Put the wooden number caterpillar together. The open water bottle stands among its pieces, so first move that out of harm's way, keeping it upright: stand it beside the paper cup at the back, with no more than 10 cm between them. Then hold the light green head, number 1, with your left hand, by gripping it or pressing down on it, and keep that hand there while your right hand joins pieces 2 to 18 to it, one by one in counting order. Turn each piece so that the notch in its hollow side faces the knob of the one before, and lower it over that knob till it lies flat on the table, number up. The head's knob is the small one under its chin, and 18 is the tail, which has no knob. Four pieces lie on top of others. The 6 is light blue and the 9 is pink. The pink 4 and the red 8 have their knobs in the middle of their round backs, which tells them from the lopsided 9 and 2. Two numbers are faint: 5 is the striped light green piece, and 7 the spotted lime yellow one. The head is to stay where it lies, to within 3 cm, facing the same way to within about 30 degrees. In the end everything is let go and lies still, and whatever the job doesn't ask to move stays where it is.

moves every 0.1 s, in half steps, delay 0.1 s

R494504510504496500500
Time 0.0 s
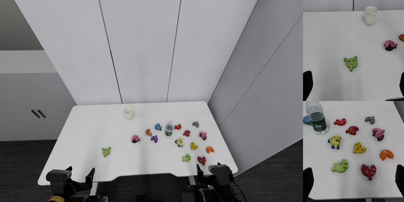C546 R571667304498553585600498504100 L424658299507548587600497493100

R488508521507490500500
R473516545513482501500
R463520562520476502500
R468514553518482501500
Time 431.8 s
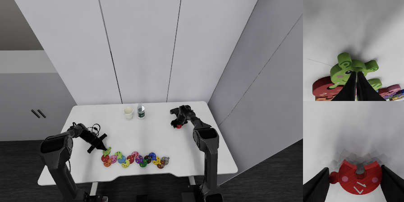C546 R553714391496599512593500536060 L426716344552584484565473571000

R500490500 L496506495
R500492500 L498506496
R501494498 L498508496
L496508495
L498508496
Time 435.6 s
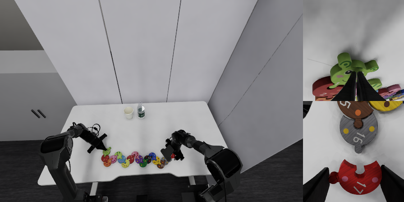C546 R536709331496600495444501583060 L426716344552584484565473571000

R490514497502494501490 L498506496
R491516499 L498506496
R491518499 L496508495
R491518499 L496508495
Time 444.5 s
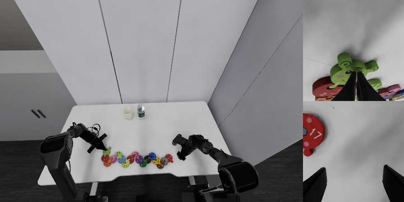C546 R552708335486598512571501570068 L426716344552584484565473571000

R528494503495550504500 L496508495
R528494503495550504500 L498506496
R527494502495550504500 L498508496
R526494504496550502500 L496508495
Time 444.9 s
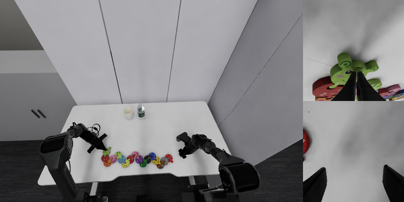C546 R556708336487598513588505548068 L426716344552584484565473571000

R526494504496550502500 L496508495
R528494503496550502500 L498508496
R528494503498550503500 L498508496
R527492505497550505500 L496508495
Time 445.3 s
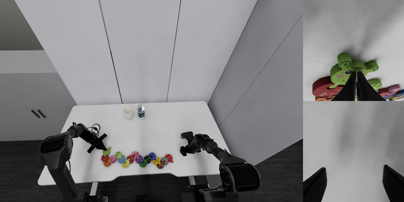C546 R560708337489598514597508522068 L426716344552584484565473571000

R527492505497550505500 L496508495
R527492505495550504500 L498508496
R526492506498552503500 L498508496
R526492506498552503500 L496508495
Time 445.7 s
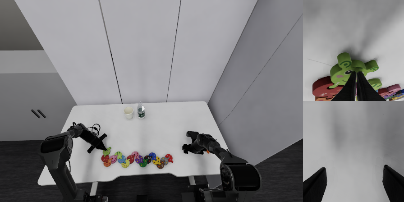C546 R565708337490598514599511494068 L426716344552584484565473571000

R529492510498550503500 L498506496
R529492510498550503500 L498506496
R529492510498550503500 L498508496
R528492512498550503500 L496508495
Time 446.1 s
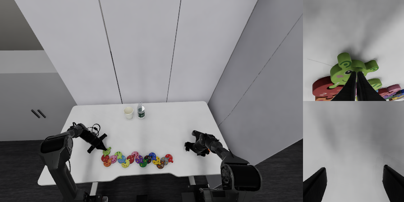C546 R569708338491598515593513466068 L426716344552584484565473571000

R530492513498550503500 L496508495
R530492513498550503500 L498508496
R531494511498550503500 L498508496
R529494510498550503500 L496508495
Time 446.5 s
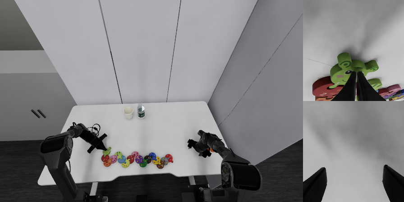C546 R573707339493598516580515441068 L426716344552584484565473571000

R529494510496550502500 L496508495
R531492511497550501500 L498508496
R531492511499550502500 L498508496
R531492511499550502500 L496508495
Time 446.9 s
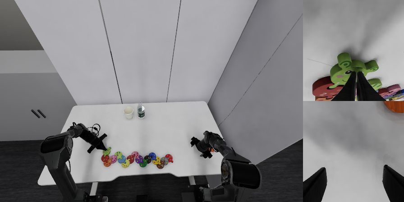C546 R578707340495599516560516421068 L426716344552584484565473571000

R531494511498550503500 L496506495
R532494512498550503500 L496506495
R532494510498550503500 L498508496
R532494510498550503500 L498508496
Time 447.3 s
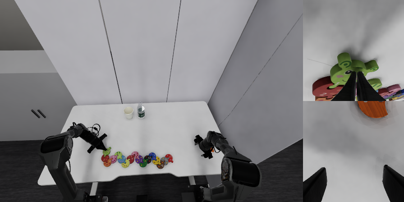C546 R582708341497599516535516408068 L426716344552584484565473571000

R532494510498550503500 L496508495
R532494510499550502500 L496506495
R530496509498550503500 L498506496
R530496509498550503500 L498508496
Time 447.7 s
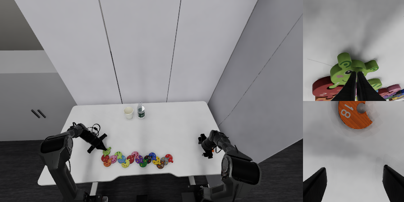C546 R587708342499599515508515402068 L426716344552584484565473571000

R532496510498550503500 L496508495
R532496510498550503500 L496508495
R532498510496550502500 L498506496
R530500509496550502500 L498508496
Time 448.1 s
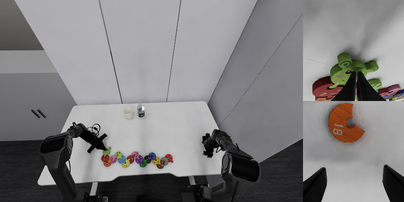C546 R591708343500599514480514403068 L426716344552584484565473571000

R530500509496550502500 L496508495
R531500507496550502500 L496508495
R531500507496548502500 L498508496
R528500507496544502500 L498506496
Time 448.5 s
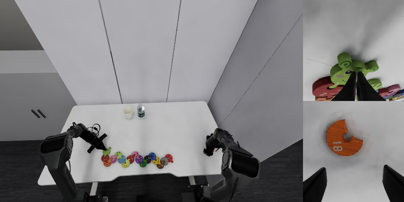C546 R596709344502599512454512412068 L426716344552584484565473571000

R522498506499534502500 L496508495
R520498505499530502500 L496508495
R520498505497530501500 L498508496
R519496507498528499500 L498508496
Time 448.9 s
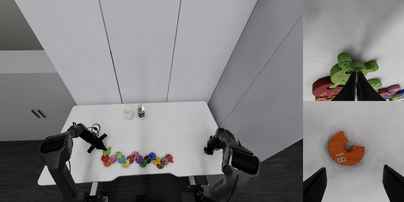C546 R599710344502599511439510422068 L426716344552584484565473571000

R518496506498524499500 L496508495
R519496504498520499500 L496506495
R514496504498512499500 L498506496
R510494503498506499500 L498508496
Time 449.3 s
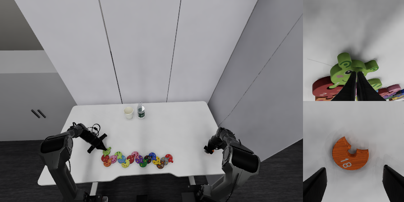C546 R601711344503599510428509432068 L426716344552584484565473571000

R505494503 L496508495
R506494501 L496508495
R506494501 L496508495
R506494501 L496508495
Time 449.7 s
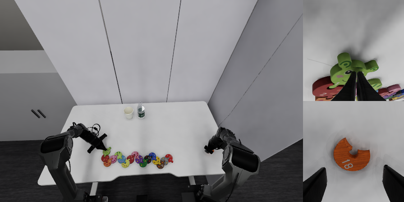C546 R602711345503599510427509433068 L426716344552584484565473571000

R503496502 L498508496
L498508496
L496506495
L496508495
